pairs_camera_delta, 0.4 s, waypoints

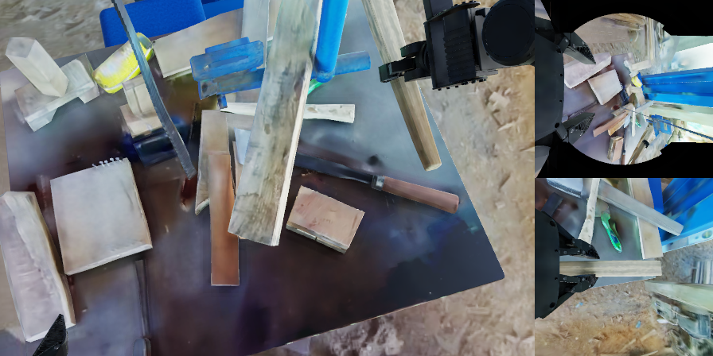R 237 -189 860, -11 -7 99, 98 -17 10, 37. L -304 158 613, 15 -54 83, 98 17 -7, 108. Camera 817, 0 -36 -93

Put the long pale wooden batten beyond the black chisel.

R: position x=+2 y=-11 z=+56 rotation rx=-0.1 ry=+0.5 rz=+0.2 grip=-20
